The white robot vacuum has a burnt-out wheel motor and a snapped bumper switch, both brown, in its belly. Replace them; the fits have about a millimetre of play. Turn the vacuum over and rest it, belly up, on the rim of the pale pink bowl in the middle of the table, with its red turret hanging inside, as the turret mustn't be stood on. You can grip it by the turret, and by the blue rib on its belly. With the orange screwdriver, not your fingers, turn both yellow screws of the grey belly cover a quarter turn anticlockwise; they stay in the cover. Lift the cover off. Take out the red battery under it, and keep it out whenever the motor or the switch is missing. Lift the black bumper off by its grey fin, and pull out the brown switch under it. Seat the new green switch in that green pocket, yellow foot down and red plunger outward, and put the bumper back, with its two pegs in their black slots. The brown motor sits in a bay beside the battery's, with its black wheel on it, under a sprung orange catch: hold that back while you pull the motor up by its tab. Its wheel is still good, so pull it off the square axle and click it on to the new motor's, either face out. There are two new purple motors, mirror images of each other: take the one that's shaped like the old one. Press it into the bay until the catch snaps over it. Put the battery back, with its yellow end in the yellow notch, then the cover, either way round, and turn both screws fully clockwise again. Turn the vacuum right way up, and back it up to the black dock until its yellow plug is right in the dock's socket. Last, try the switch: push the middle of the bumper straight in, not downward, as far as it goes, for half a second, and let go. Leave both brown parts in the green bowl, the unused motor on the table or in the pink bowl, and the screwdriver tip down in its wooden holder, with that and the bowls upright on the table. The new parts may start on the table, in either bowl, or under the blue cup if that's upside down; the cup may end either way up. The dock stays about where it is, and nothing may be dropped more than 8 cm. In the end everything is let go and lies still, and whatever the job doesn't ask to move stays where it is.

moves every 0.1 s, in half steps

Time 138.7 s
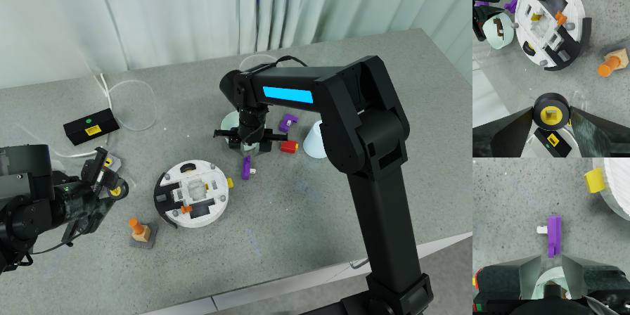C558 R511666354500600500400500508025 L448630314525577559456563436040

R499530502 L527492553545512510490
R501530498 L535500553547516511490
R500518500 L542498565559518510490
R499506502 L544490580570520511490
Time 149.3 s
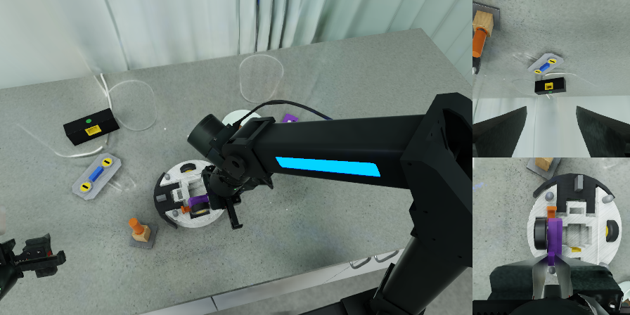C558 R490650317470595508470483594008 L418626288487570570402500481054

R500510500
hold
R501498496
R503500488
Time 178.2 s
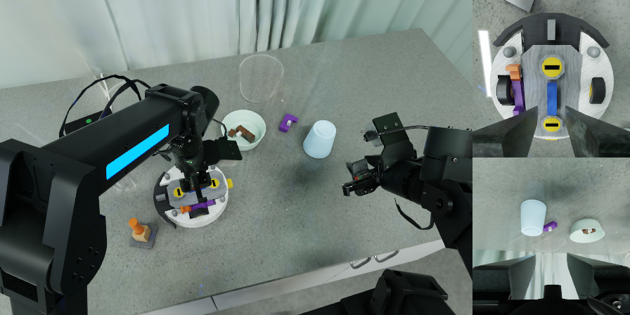C558 R562627328475571566406500465039 L480649327501600500470500595029

L455462469502486501500
L424478450500478500507
L409486438500472500507
L400490432500468500500
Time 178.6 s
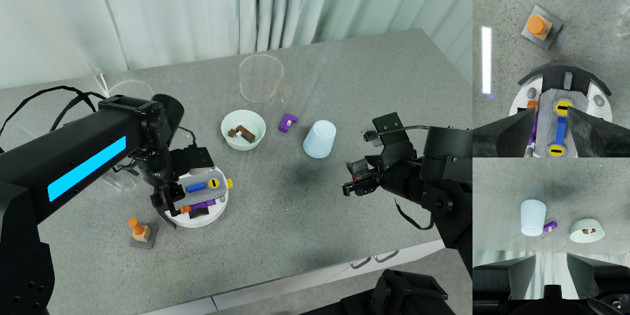C558 R562627328475571566406500465039 L464647317500600499457501590035

L400490432502468501500
L420500443502474499500
L437508456502480499500
L469520475502492499500
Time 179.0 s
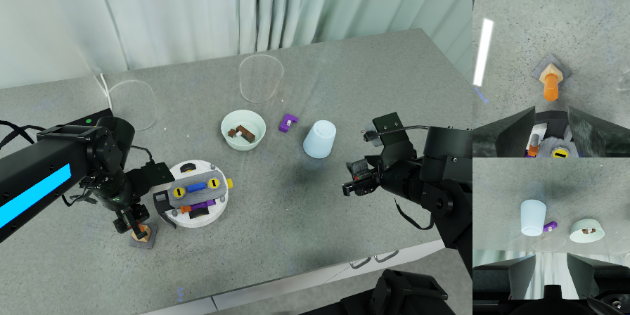C558 R562627328475571566406500465039 L450649306500600499443501582036

L489526489500498500500
L502514499
hold
L502492499
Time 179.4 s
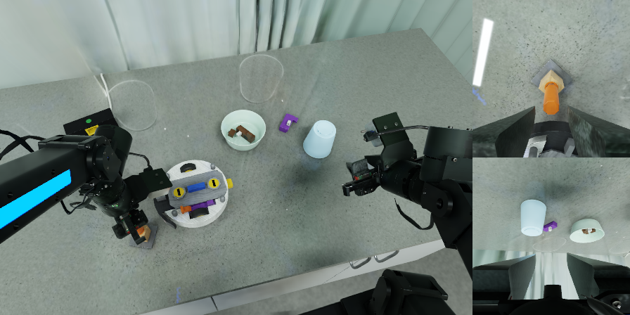C558 R562627328475571566406500465039 L449652305500600499443501582036

L502492499
L502492499
L502494499
L501496498
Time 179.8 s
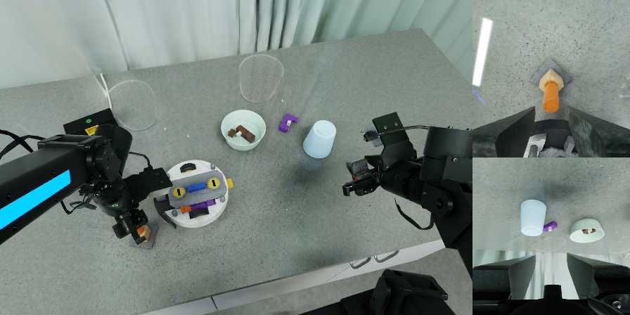C558 R562627328475571566406500465039 L449652306501600499443501582036

hold
hold
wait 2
L500510500
L499518502502498501500
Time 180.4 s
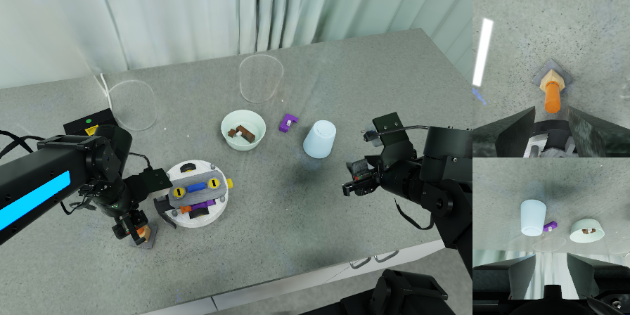C558 R562627328475571566406500465039 L449652305501600499443501582036

L499526504
L499530504
L499530502
L498528499
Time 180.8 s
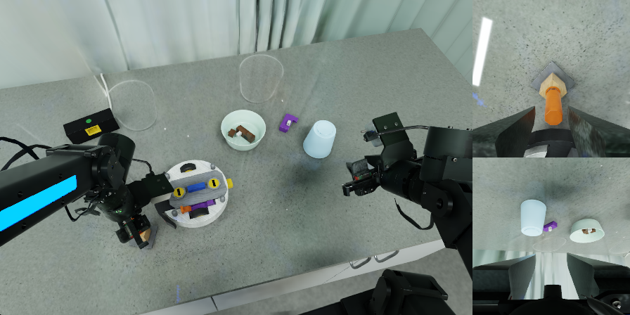C558 R562627328475571566406500465039 L449657305501600499442501582036

L499516502
L499508502
L499502504500500500465
L498502501500500500465
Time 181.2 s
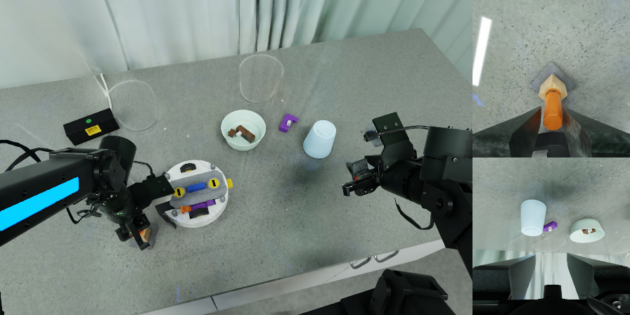C558 R562627328475571566406500465039 L449659305501600500442501581020

L498502501500500500478
L499502502500500500483
L500502500500500500483
L498502499500500500483
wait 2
L499482496498500501490
L500462494496500501490
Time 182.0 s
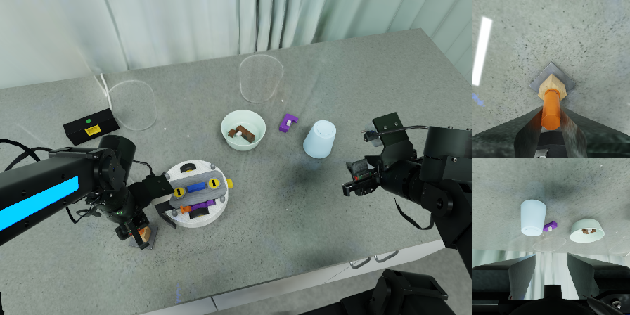C558 R562627328475571566406500465039 L449657305501600499442501581018

L500444494
L500438494
L500436492
L500436494
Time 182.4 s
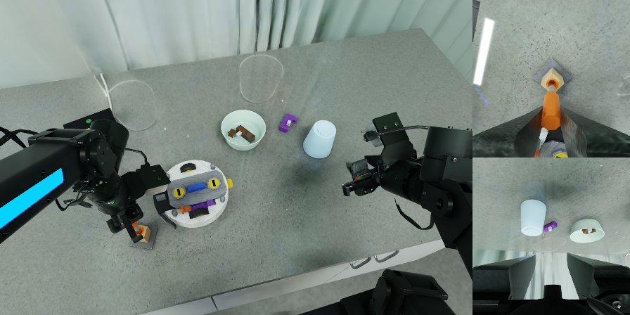C558 R562627328475571566406500465039 L449646305501600499442502581018

L501428496
L503422497
L525434509499506502490
L542450522499510502490
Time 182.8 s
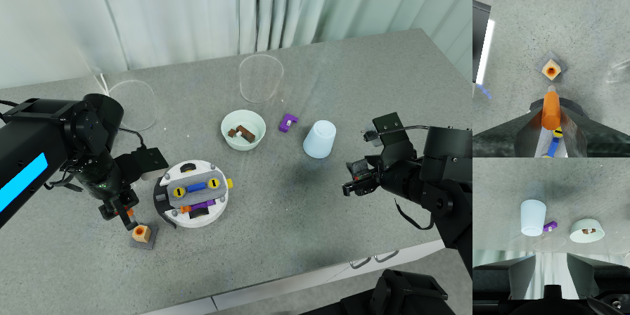C558 R562627328475571566406500465039 L452634307500600499444501583018

L572472540499516502490
L590484551498518499490
L605492557498522499490
L608494560498522501490
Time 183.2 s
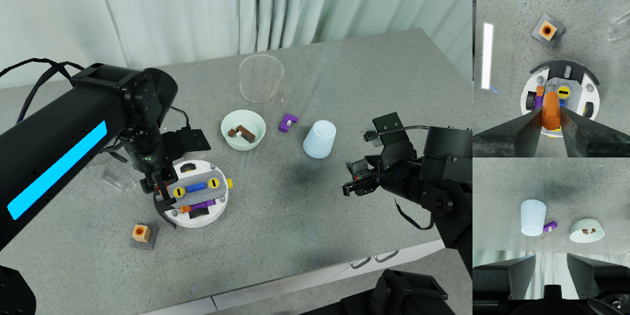C558 R562627328475571566406500465039 L470631318501600499456501590018

L604498559499522502490
L597500555499520502490
L575506545499516502490
L559514535502512501490
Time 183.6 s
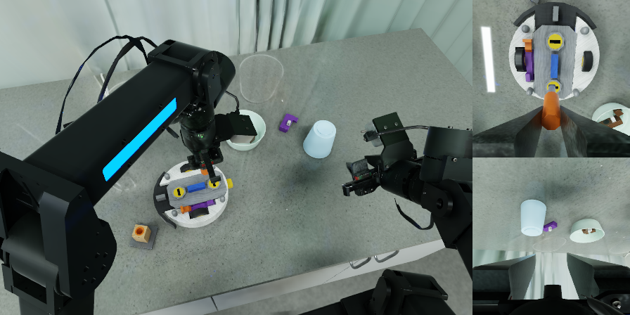C558 R562627328475571566406500465039 L487632329501600500468500595018

L529526516
L511534505
L499522502
L499508502
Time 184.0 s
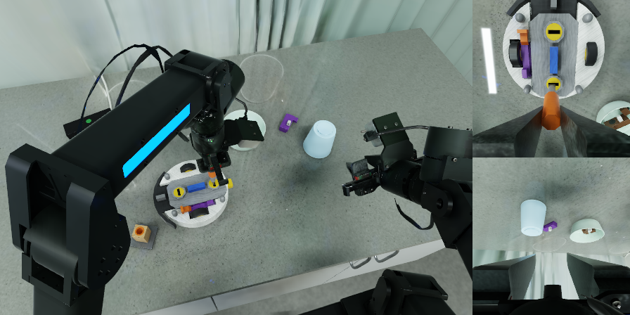C558 R562627328475571566406500465039 L490637330501600499470501595018

L499500502
hold
hold
hold
L499498502498500499490
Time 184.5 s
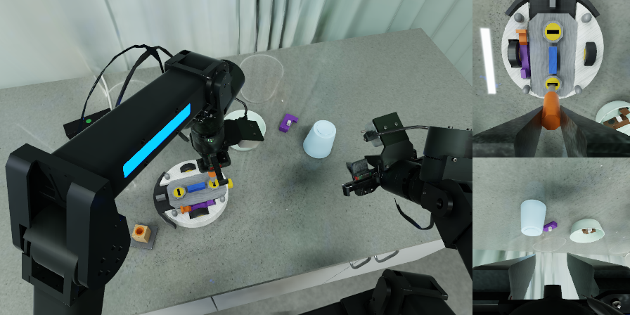C558 R562627328475571566406500465039 L490637330500600500470500595018

L501500504497502497490
L501506504
L502512501
L502512501
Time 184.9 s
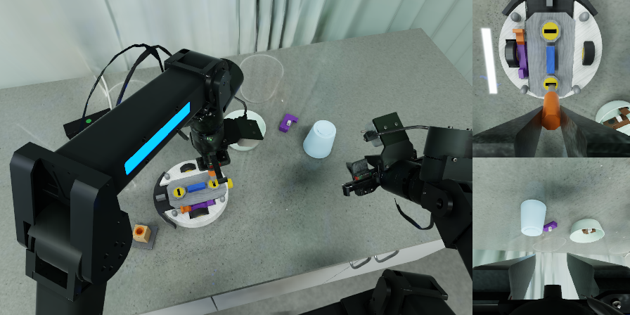C558 R562627328475571566406500465039 L490638331501600499471501596018

L502514499
L502516499
L502516499
L502512499
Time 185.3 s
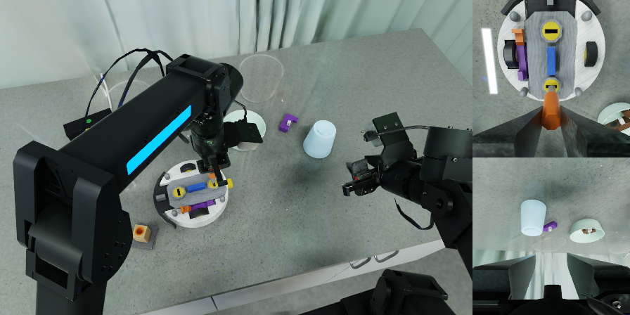C558 R562627328475571566406500465039 L490640331501600499471502596018

L502506499
hold
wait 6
L502502499498516499490
L502502499498534499490
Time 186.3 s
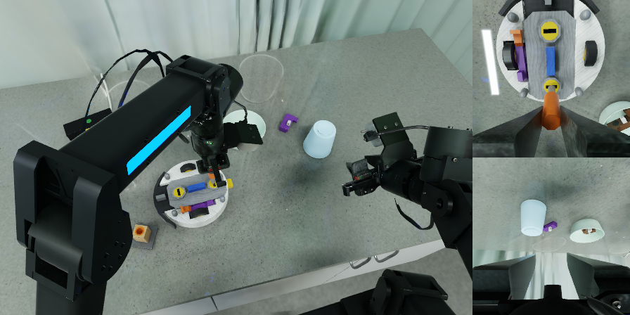C558 R562627328475571566406500465039 L490640331501600499476502597018

L502502499498548499490
L503502497498556499490
L503502497500558500490
L503502497499560502490
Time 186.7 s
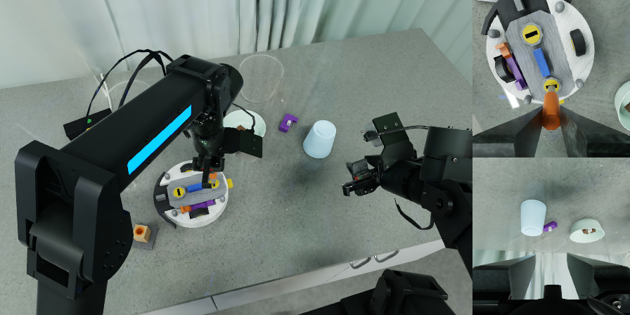C558 R562627328475571566406500465039 L490640331501600498508502600018

L503502497499560502490
L503502497498560501490
L503502497498560501490
L503502497498560501490
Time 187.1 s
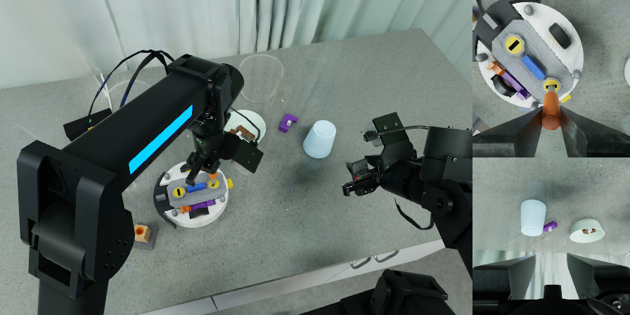C558 R562627328475571566406500465039 L490640331501600498543502590018

L503502497499560502490
L503502497500560500490
L501502496499560502490
L503502497499560502490
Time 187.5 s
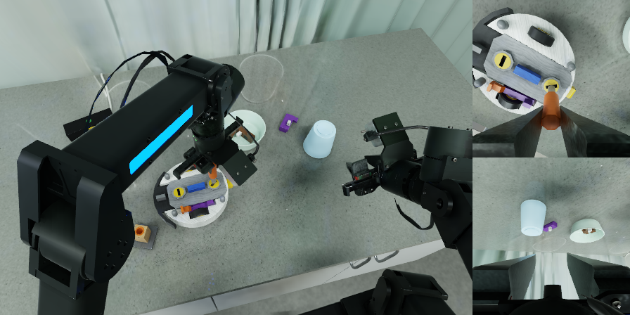C558 R562627328475571566406500465039 L490640331500600498572501570018

L503502497499560502490
L501502496499562502490
L501502496499562502490
L501502496499560502490
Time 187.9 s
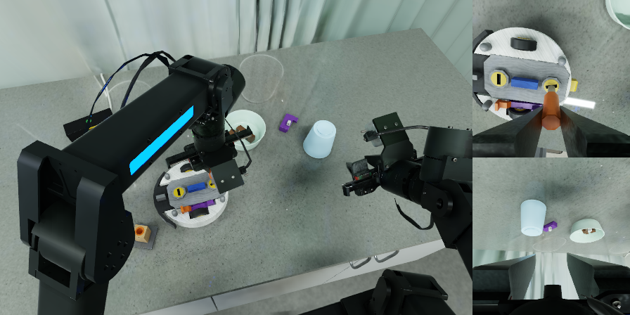C558 R562627328475571566406500465039 L490640331500600499592501539018

L501502496498554501490
L501502496498550501490
L501502496499532502490
L503502497499514502490
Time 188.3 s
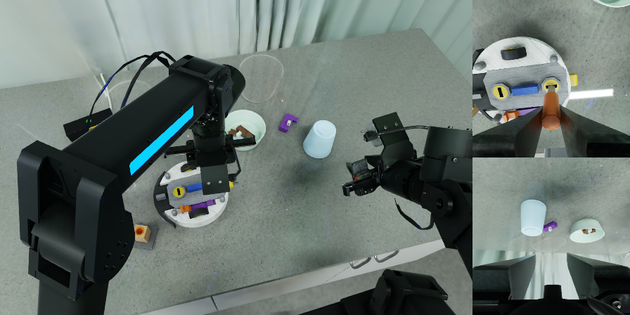C558 R562627328475571566406500465039 L490640331499600499599501516018

hold
hold
hold
L499498496498490501490
L497492495498478501490
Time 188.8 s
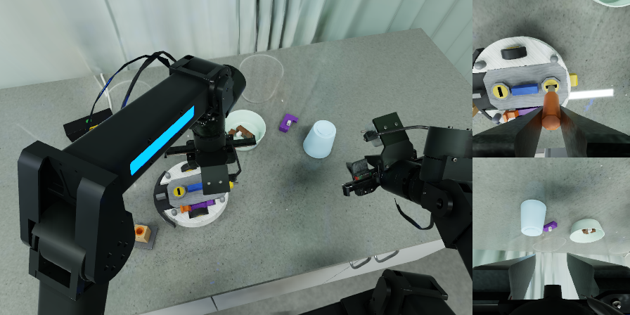C558 R562627328475571566406500465039 L490640331499600499598501518018

L497478495498480501490
L498464493498488501490
L495456495498490501490
L493456494499488502490
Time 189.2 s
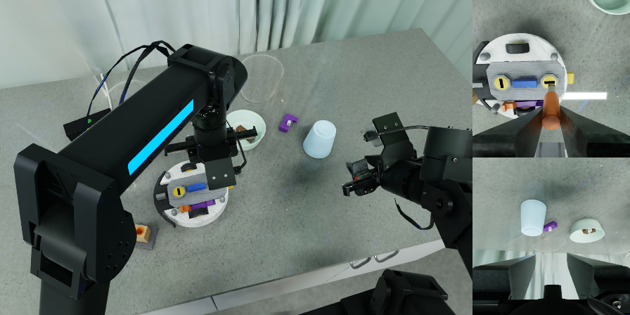C558 R562627328475571566406500465039 L491635331500600498597500526018

L483470493499468502490
L474482491499448502490
L463484490499426502490
L457486490502412501490
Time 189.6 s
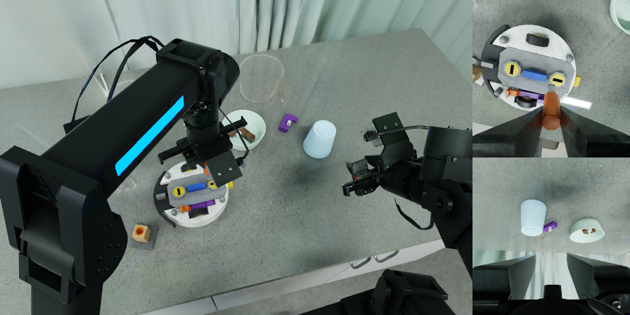C558 R562627328475571566406500465039 L487633329500600497583502555018

L457486490502404501490
L457486490502402501490
L459488489502402501490
L459488489501404498490
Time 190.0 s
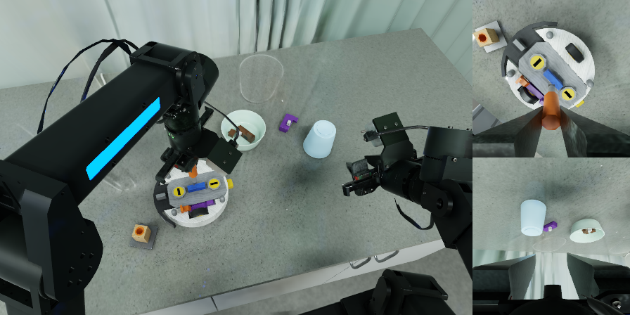C558 R562627328475571566406500465039 L479633327500600497539502592018

L461488491502404499490
L458488493502402499490
L464496494502414499490
L469504498502424499490
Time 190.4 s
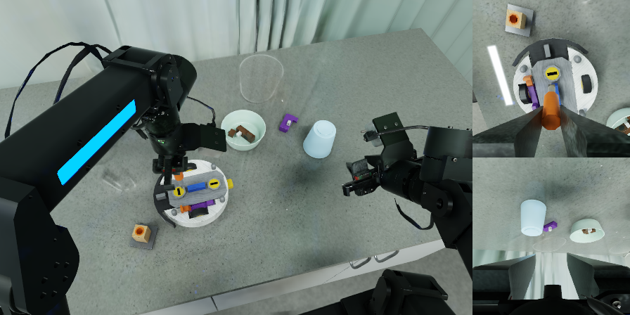C558 R562627328475571566406500465039 L472633325501600498485503599018

L482518497501454498490
L492526498500478500490
L498514499502492501490
L499502504
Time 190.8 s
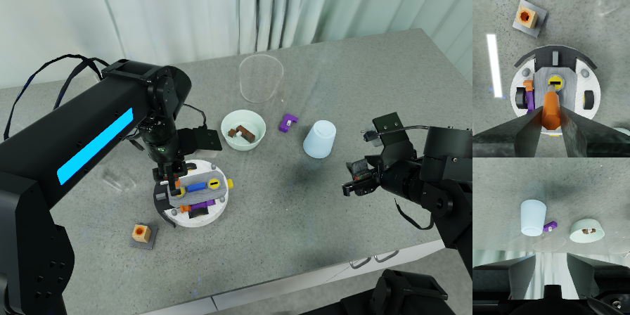C558 R562627328475571566406500465039 L471638324502600497472504596018

L497494503
L497492503
L498492501
L498492501
L498492501
